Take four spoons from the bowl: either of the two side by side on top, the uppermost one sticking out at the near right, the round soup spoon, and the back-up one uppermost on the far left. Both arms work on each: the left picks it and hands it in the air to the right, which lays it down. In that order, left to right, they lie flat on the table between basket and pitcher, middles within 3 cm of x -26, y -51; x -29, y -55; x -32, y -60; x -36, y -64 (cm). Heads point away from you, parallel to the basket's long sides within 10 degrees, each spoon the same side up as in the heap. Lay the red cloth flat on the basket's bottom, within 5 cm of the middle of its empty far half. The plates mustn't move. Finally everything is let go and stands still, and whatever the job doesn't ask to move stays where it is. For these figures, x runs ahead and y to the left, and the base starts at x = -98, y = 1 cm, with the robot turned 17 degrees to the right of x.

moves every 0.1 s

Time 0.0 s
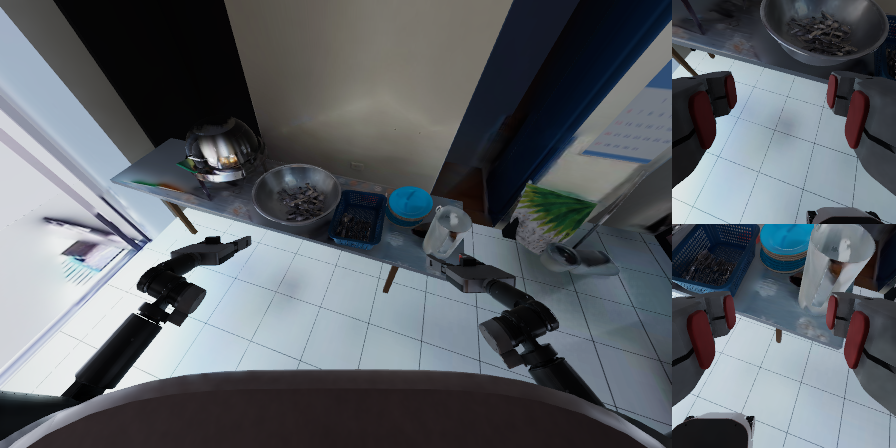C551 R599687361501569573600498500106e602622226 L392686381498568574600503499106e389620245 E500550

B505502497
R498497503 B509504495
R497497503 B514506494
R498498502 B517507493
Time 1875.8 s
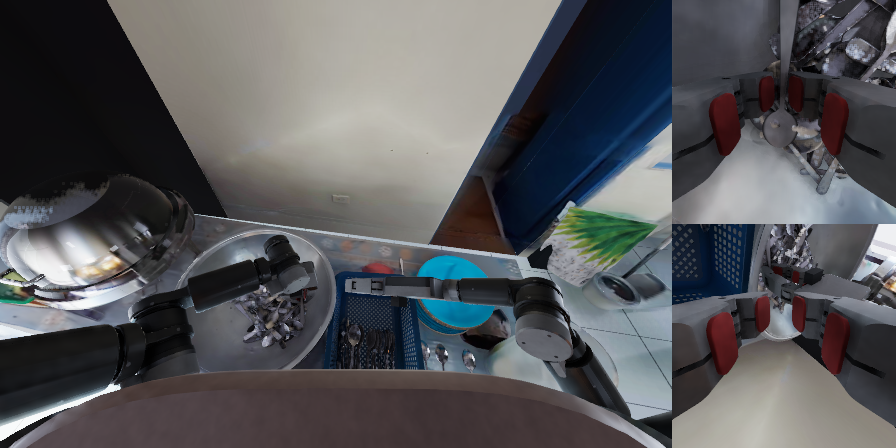C550 R509657321428562530432430481028e606621241 L463712334502600509401504485023e423596280 E500550

hold
R500500500500500500505
hold
hold
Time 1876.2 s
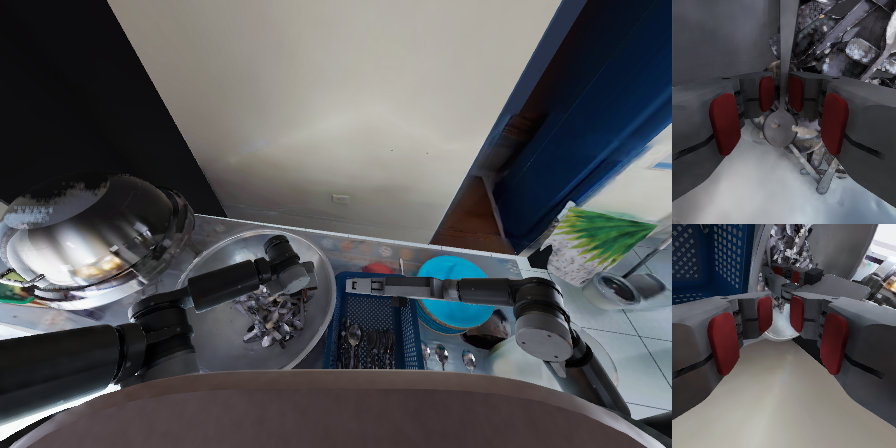C550 R509657321428562530432430481028e606621241 L463712334502600509401504485023e423596280 E500550

L499500500500502500500
L499500500500505500500
L498501500500504500496
hold
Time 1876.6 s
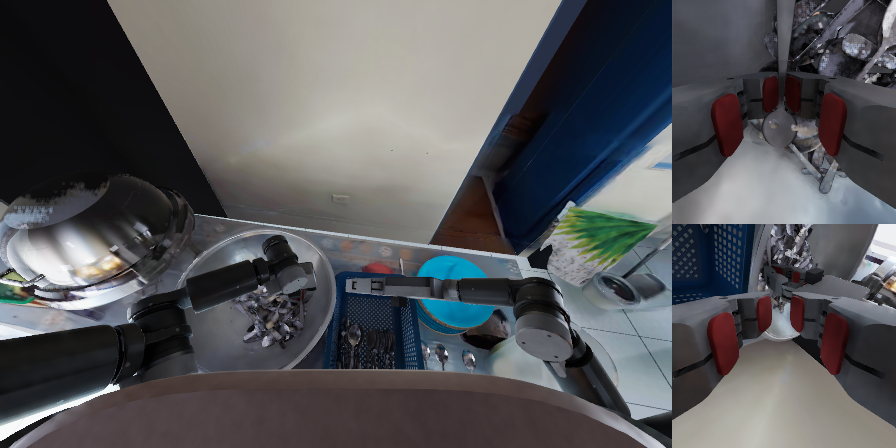C550 R509657321428562530432430481029e606621241 L463712334502600509401503489017e422596280 E500550

R500500500500500500506 L500501500
hold
L501501500500500500496
R501501500500500500505 L501501500500500500494
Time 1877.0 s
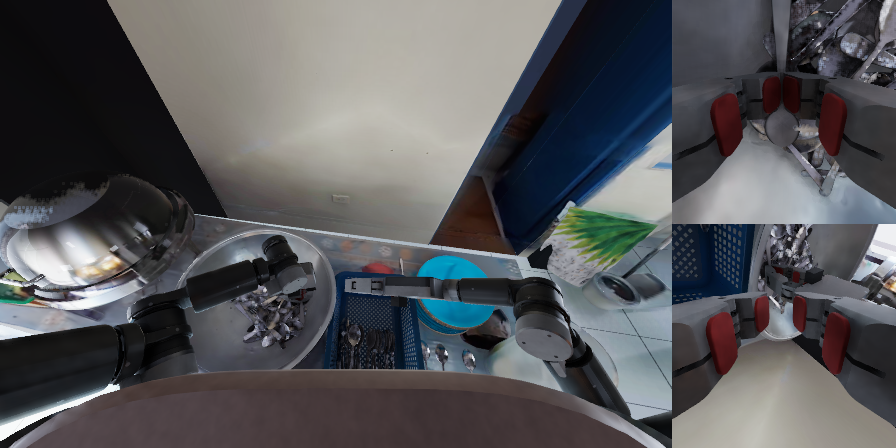C550 R508657321427562530432429481032e606621241 L462713334502600509401503489012e422596280 E500550

R501501500 L500501500
R500500500
L501501500
hold
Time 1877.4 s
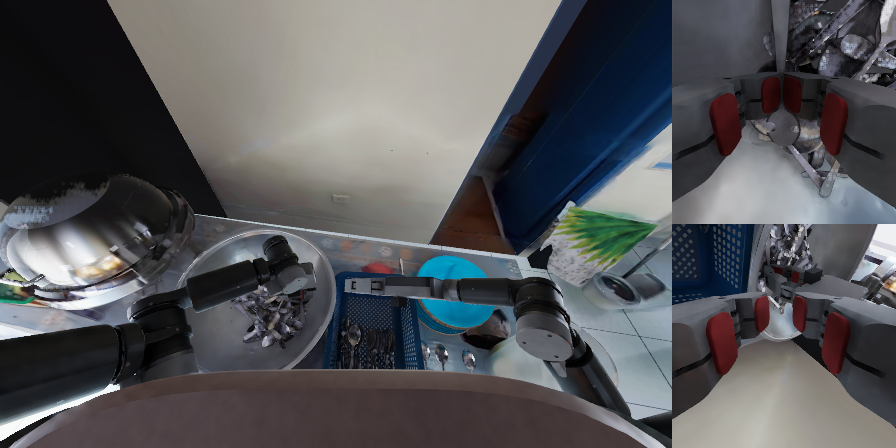C550 R508657321427562530432429481032e606621241 L462713334502600509401503489011e422596280 E500550

L500501500
hold
R500500500500500500505
hold
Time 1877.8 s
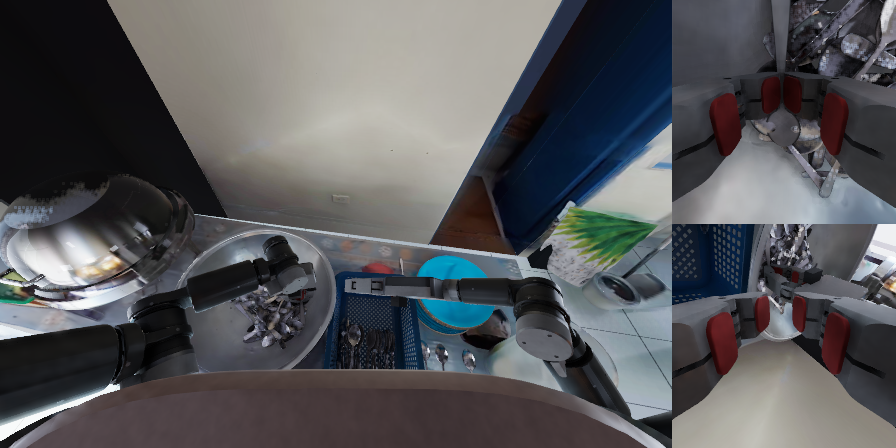C550 R508657321427562530432429481032e606621241 L462713334502600509401503489011e423596280 E500550

hold
R500500500500500500505
hold
hold
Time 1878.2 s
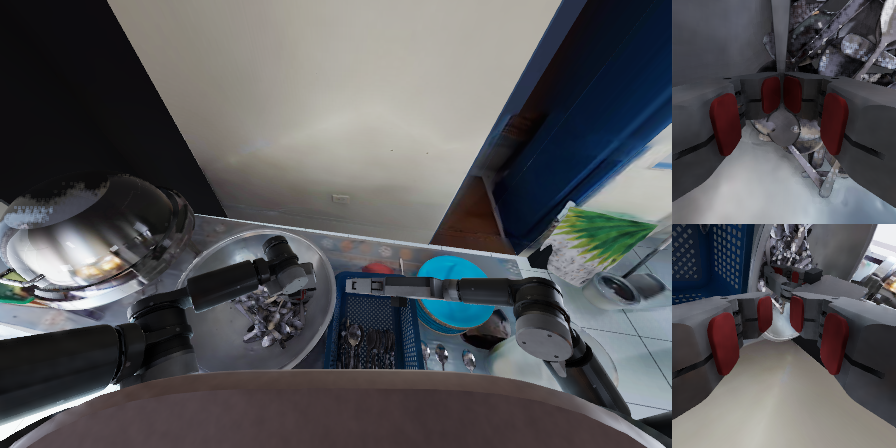C550 R508657321427562530432429481027e606621241 L462713334502600509401503489011e423596280 E500550

hold
hold
hold
hold
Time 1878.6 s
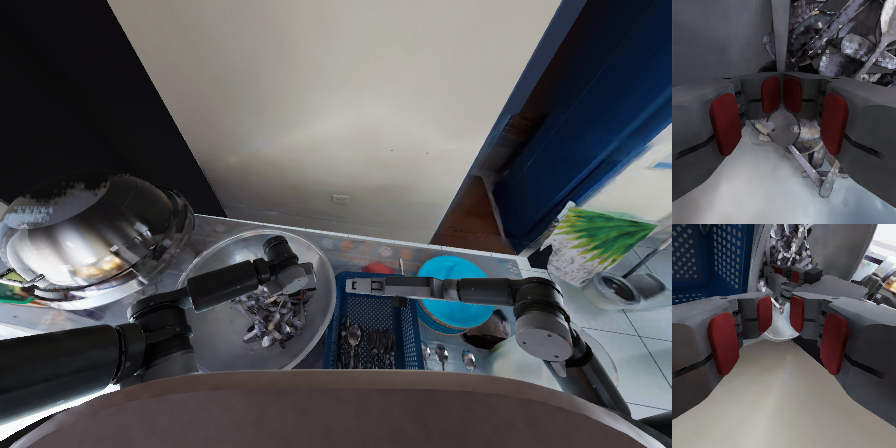C550 R508657321427562530432429481029e606621241 L462713334502600509401503489011e423596280 E500550

R500500500500500500506
hold
hold
R500500500500500500506
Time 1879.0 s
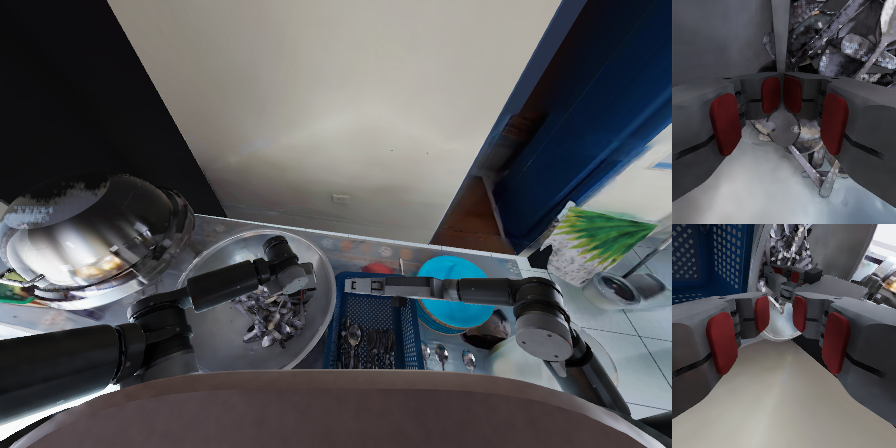C550 R508657321427562530432429481032e606621241 L462713334502600509401503489011e423596280 E500550

hold
hold
hold
hold
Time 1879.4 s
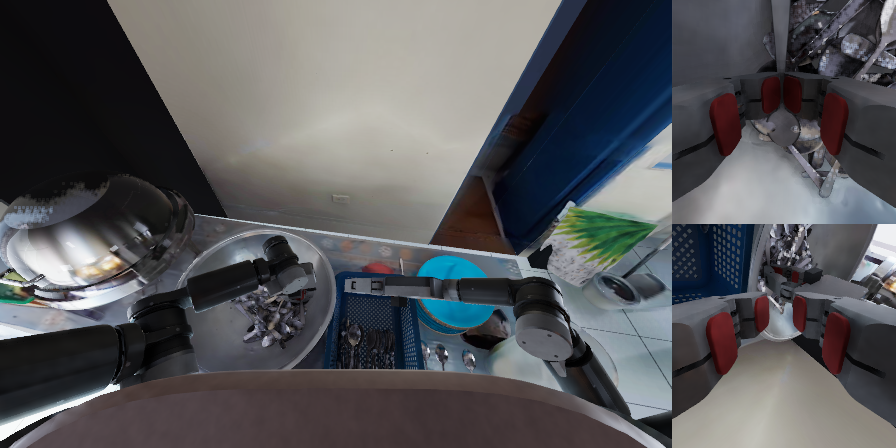C550 R508657321427562530432429481030e606621241 L462713334502600509401503489011e423596280 E500550

hold
hold
R500500500500500500505
hold
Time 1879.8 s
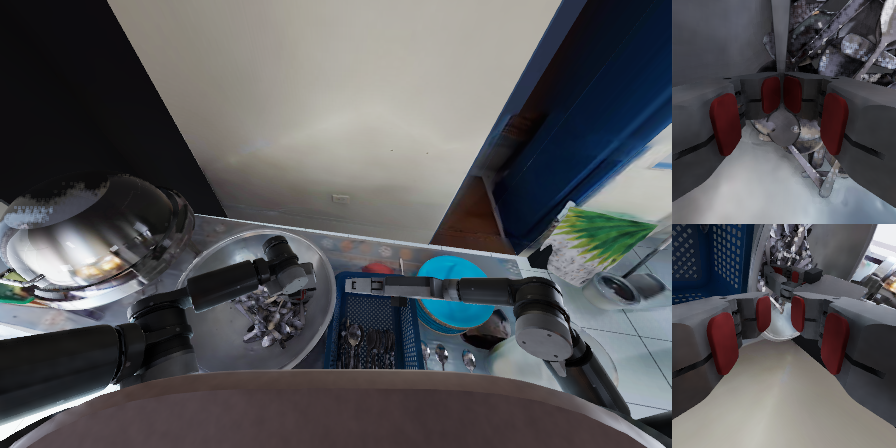C550 R508657321427562530432429480027e606621241 L462713334502600509401503489011e423596280 E500550

hold
R501500500500500500506
hold
hold
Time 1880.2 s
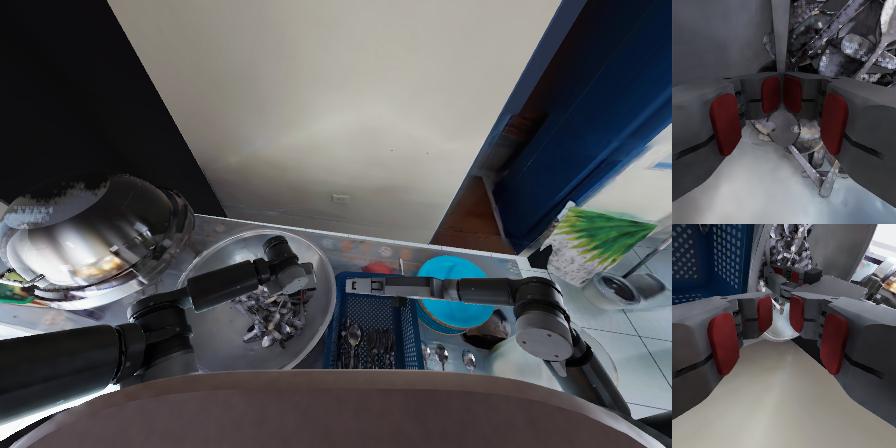C550 R508657321427562530432429481025e606621241 L462713334502600509401503489011e423596280 E500550

R500500501500500500507
hold
hold
R500500500500500500506
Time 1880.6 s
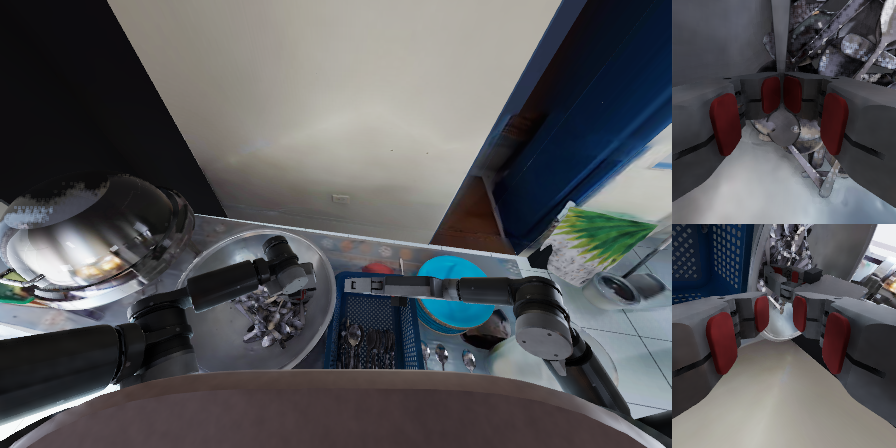C550 R508657321427562530432429480032e606621241 L462713334502600509401503489011e423596280 E500550

hold
hold
R501500500500500500507
hold
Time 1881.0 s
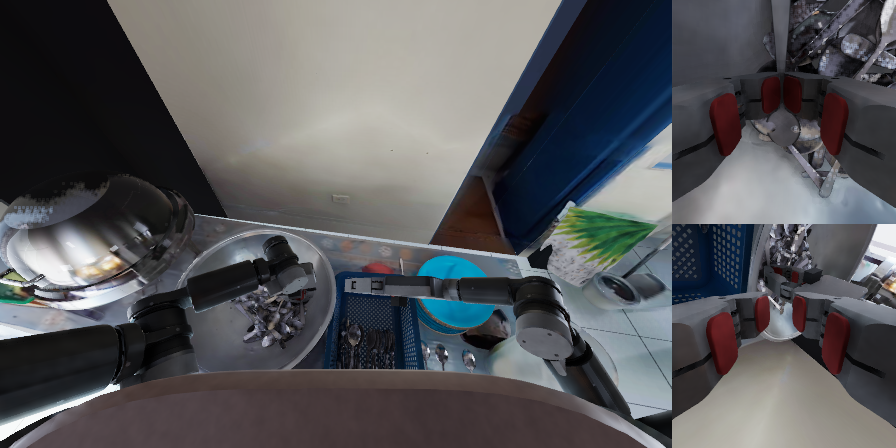C550 R508657321427562530432429480028e606621241 L462713334502600509401503489011e423596280 E500550

hold
R500500500500501500505
hold
hold
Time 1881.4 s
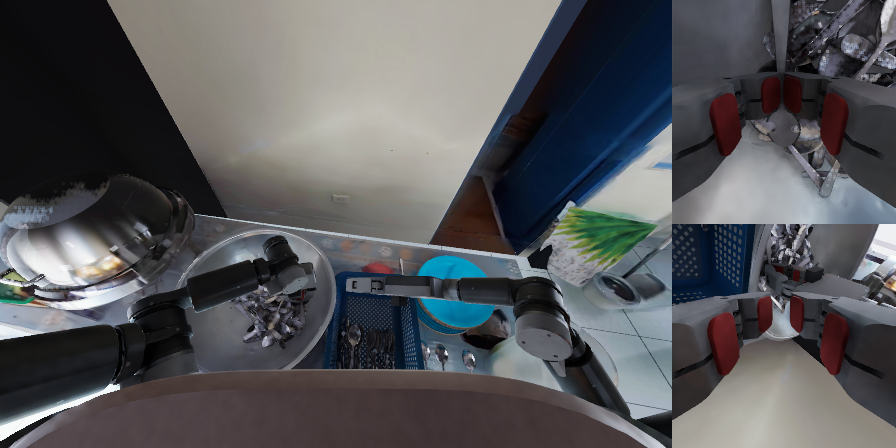C550 R509657321428562531432430481028e606621241 L462713334502600509401503489011e423596280 E500550

hold
hold
hold
hold
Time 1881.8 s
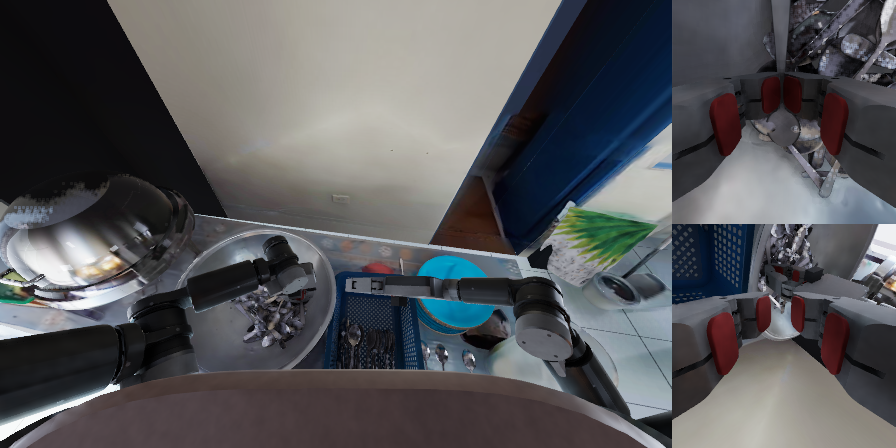C550 R509657321428562531432430481031e606621241 L462713334502600509401503489011e423596280 E500550

R500501500500500500505
hold
hold
R500500500500500500506
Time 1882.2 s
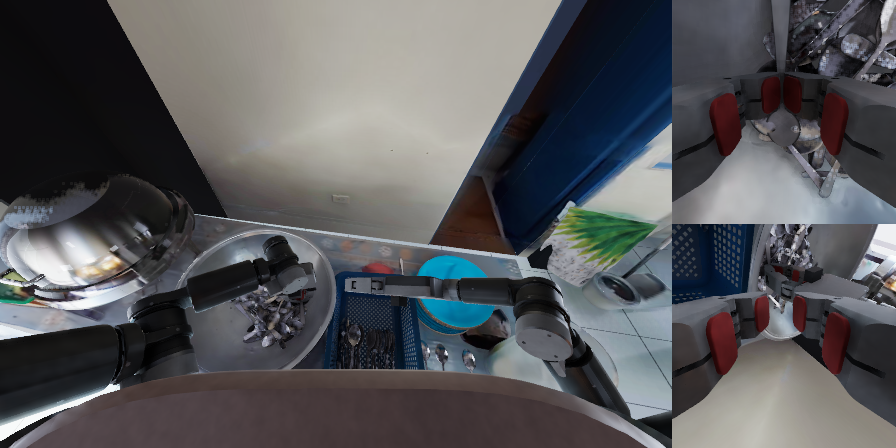C550 R509657321428562531432429481032e606621241 L462713334502600509401503489011e423596280 E500550

hold
hold
R500500500500500500505
hold
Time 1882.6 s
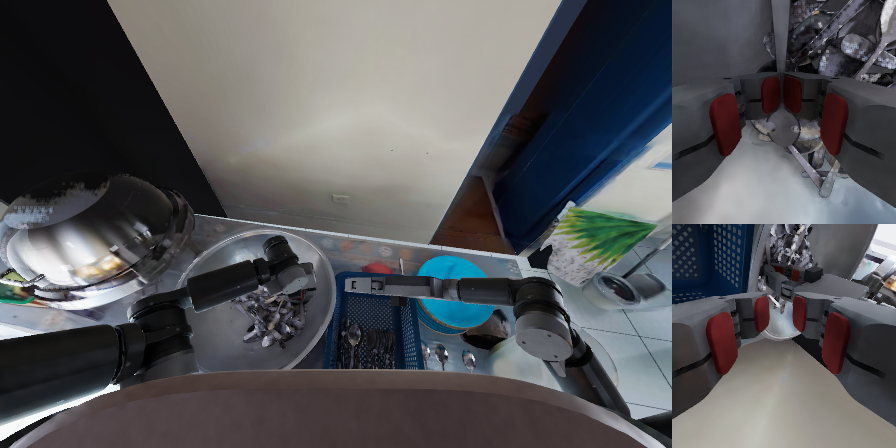C550 R509657321428562531432429481032e606621241 L462713334502600509401503489011e423596280 E500550

hold
hold
hold
hold
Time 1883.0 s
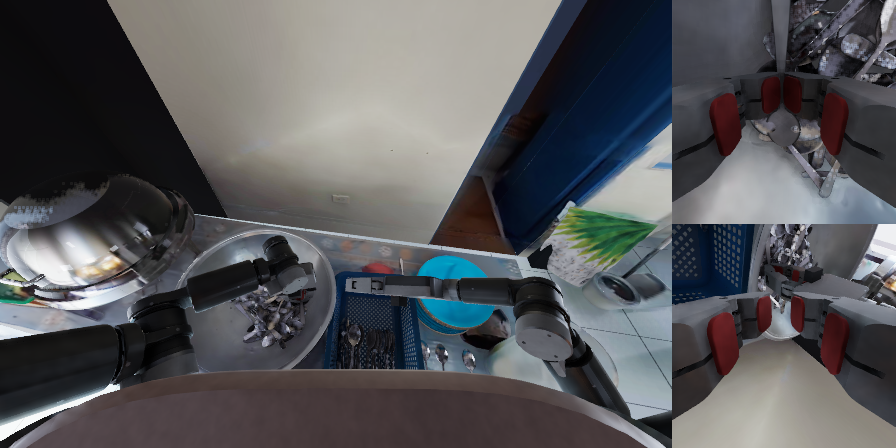C550 R509657321428562531432429481027e606621241 L462713334502600509401503489011e423596280 E500550

hold
R500500500500500500506
hold
hold
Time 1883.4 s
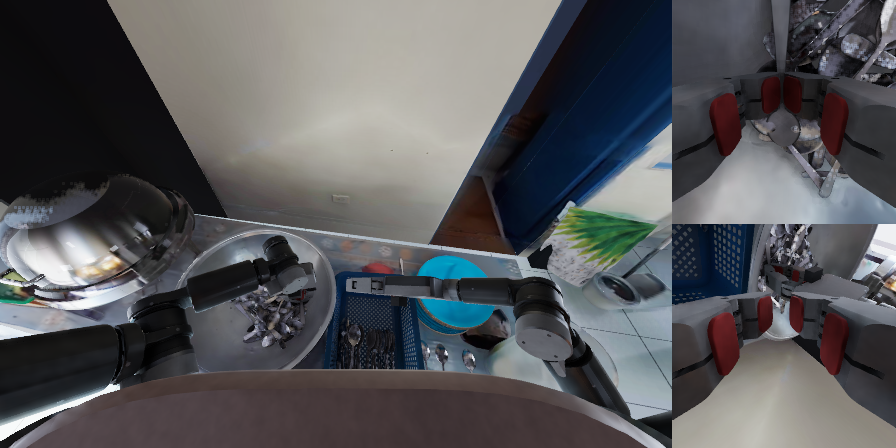C550 R509657321428562531432429481025e606621241 L462713334502600509401503489011e423596280 E500550

R500500500500500500506
hold
hold
R501500500500500500505
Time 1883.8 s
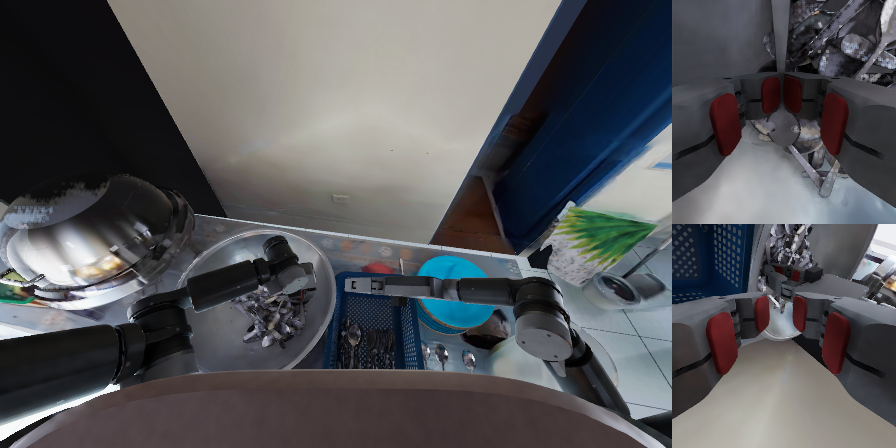C550 R509657321428562531432429481032e606621241 L462713334502600509401503489011e423596280 E500550

hold
hold
R500500500500500500505
hold
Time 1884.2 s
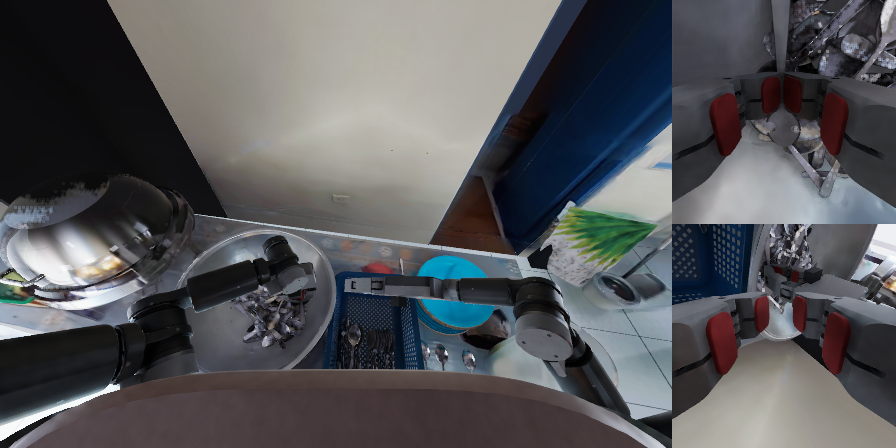C550 R508657321427562530432429481029e606621241 L462713334502600509401503489011e423596280 E500550

hold
hold
hold
hold
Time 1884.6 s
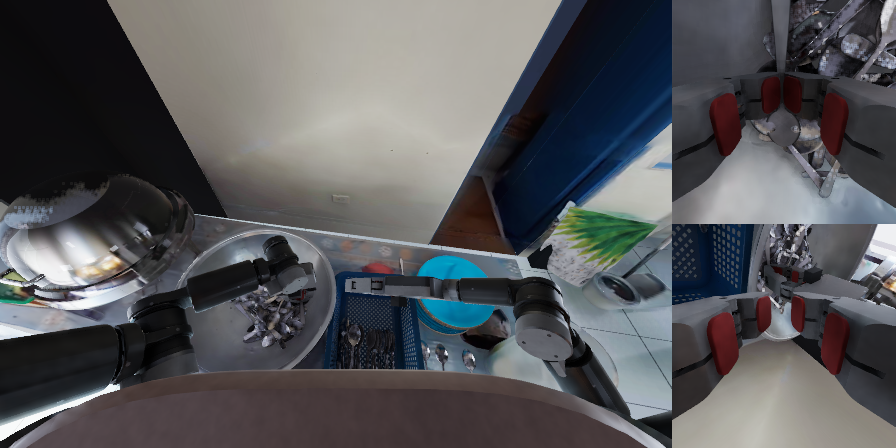C550 R508657321427562530432429481028e606621241 L462713334502600509401503489011e423596280 E500550

hold
hold
hold
hold
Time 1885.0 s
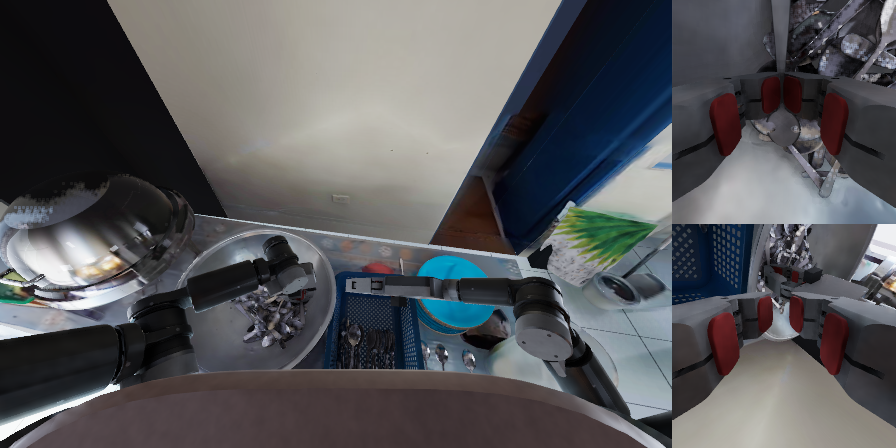C550 R508657321427562530432429481025e606621241 L462713334502600509401503489011e423596280 E500550

R500500500500500500506
hold
hold
R500500500500500500506
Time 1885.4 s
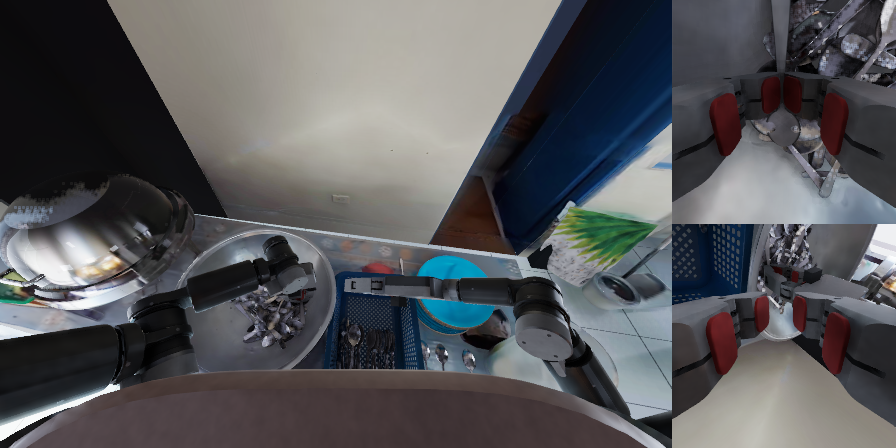C550 R508657321427562530432429481032e606621241 L462713334502600509401503489011e423596280 E500550

hold
hold
R500500500500500500505
hold
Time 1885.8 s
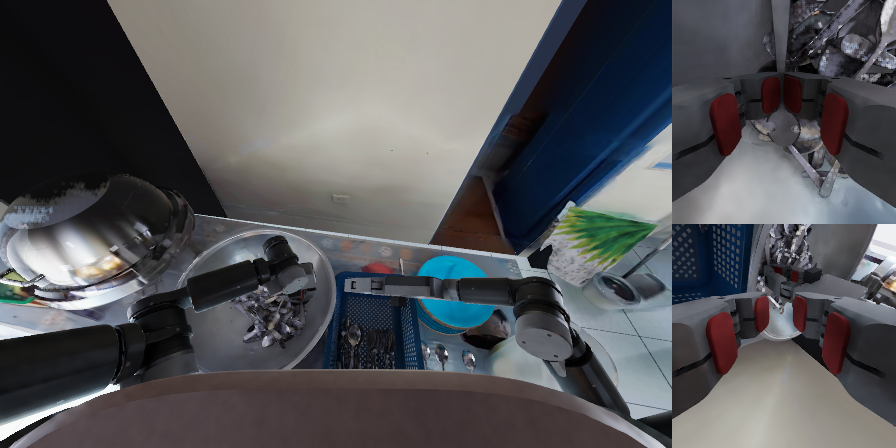C550 R508657321427562530432429481033e606621241 L462713334502600509401503489011e423596280 E500550

hold
hold
hold
hold
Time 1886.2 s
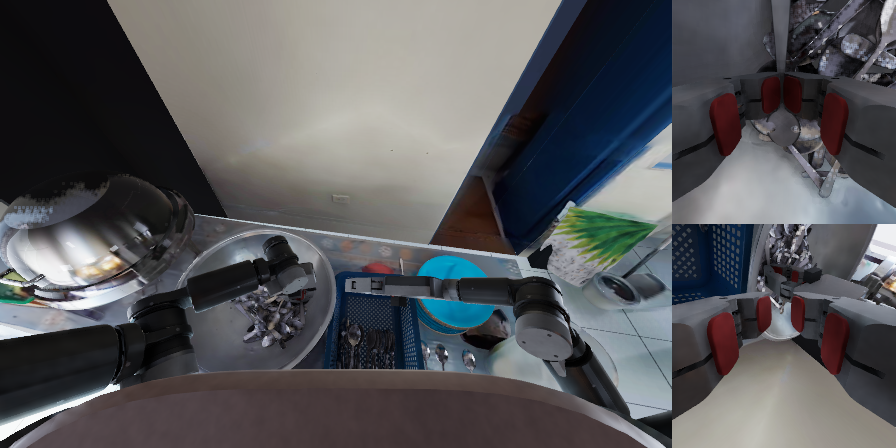C550 R508657321427562530432429481028e606621241 L462713334502600509401503489011e423596280 E500550

hold
R501500500500500500505
hold
hold
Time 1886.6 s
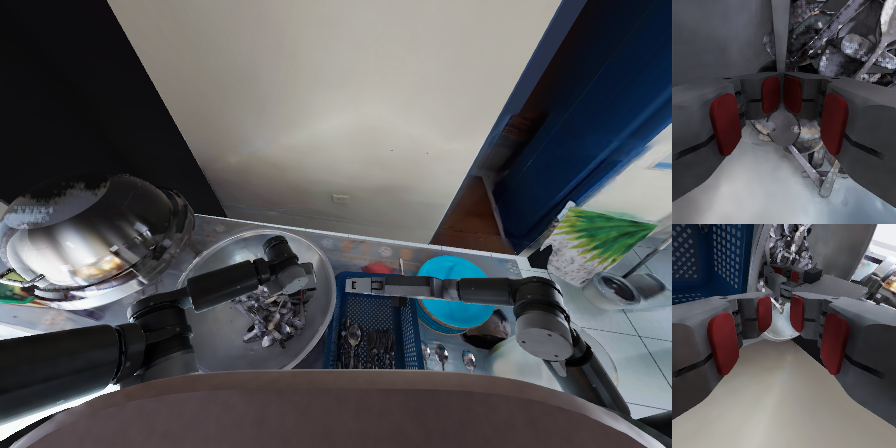C550 R508657321427562530432429481026e606621241 L462713334502600509401503489011e423596280 E500550

R500500500500500500506
hold
hold
R500501500500500500507
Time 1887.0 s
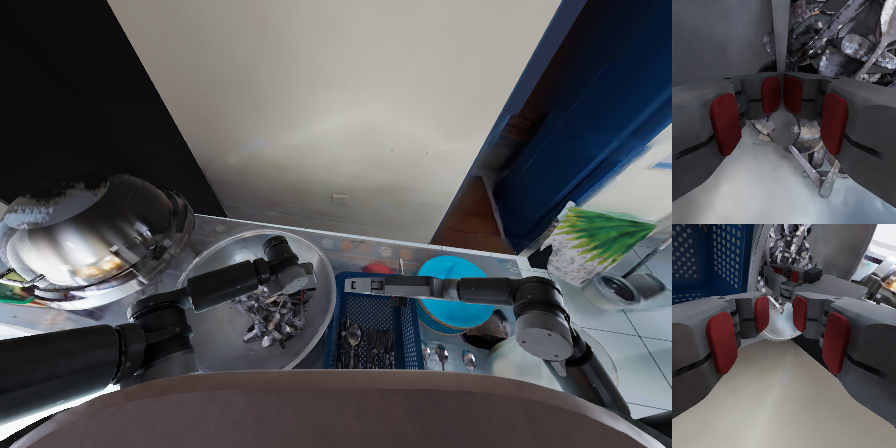C550 R508657321427562530432429481032e606621241 L462713334502600509401503489011e423596280 E500550

hold
hold
R500500500500500500506
hold
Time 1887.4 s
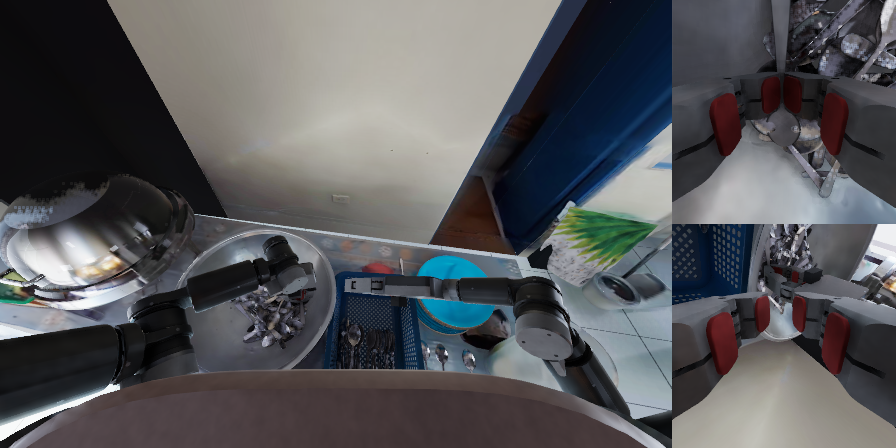C550 R508657321427562530432429481028e606621241 L462713334502600509401503489011e423596280 E500550

hold
R500500500500500500505
hold
hold
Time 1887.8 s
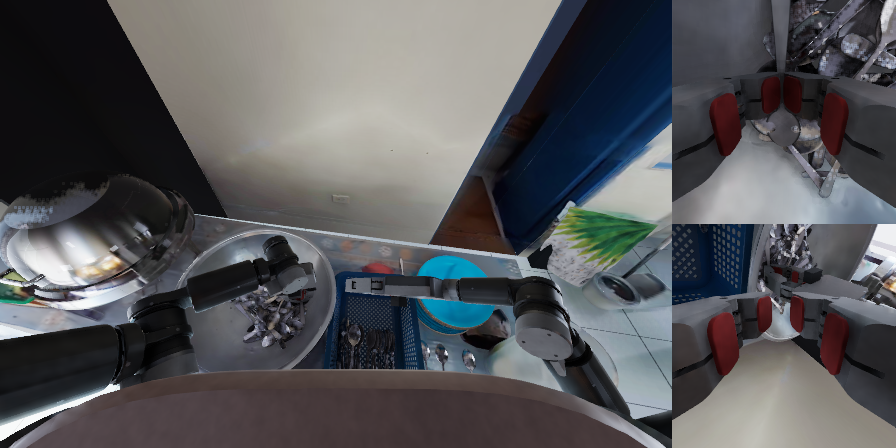C550 R508657321427562530432429481027e606621241 L462713334502600509401503489011e423596280 E500550

L500499500
R500500500500500500505 L500499500500500500505
L500499500500500500505
L500498500500500500507
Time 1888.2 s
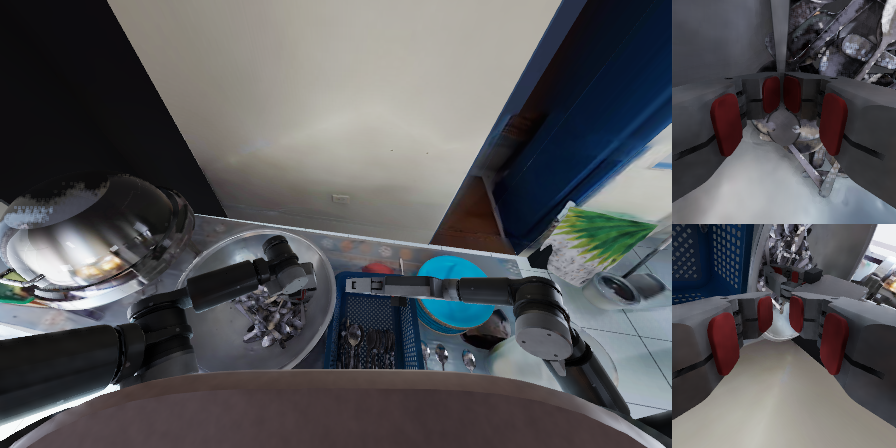C550 R508657321427562530432429481029e606621241 L463713334502600509401503489016e422596280 E500550

R501500500500500500506 L499498500500500500508
L500496500
L499495499500500500506
R500500499500500500505 L500491499500500500507
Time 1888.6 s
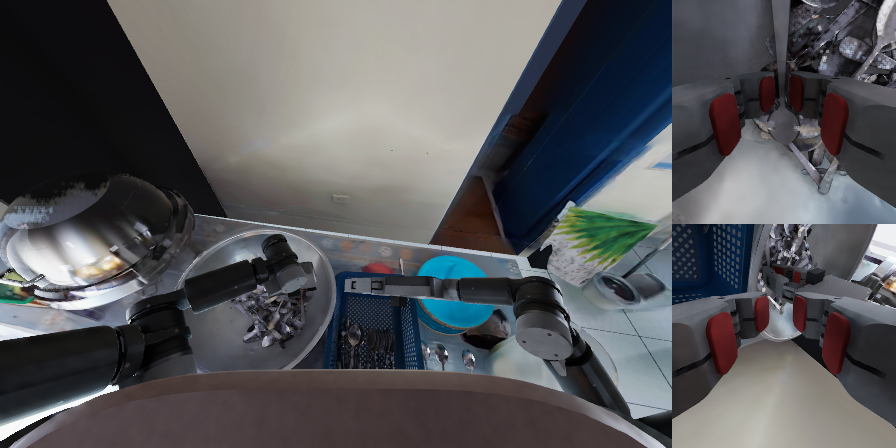C550 R508657321427562530432429481032e606621241 L463711334502600509401503489025e421598279 E500550

L499489499500500500505
L497486501502500499540
L493485502503499498540
L491485502502499497540
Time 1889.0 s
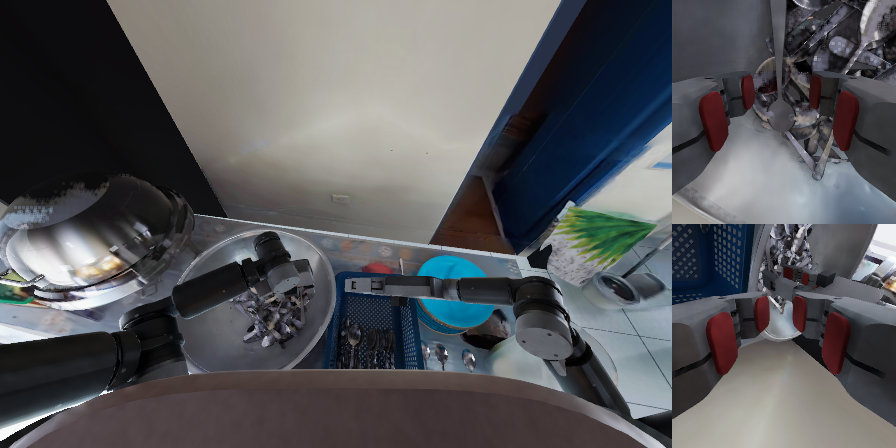C550 R508657321427562530432429481032e606621241 L462705334504599511401505489068e417601278 E500550

L491485502502499497529
L490484502503499497512
R500501500500500500506 L491485502503500498500
L494491501
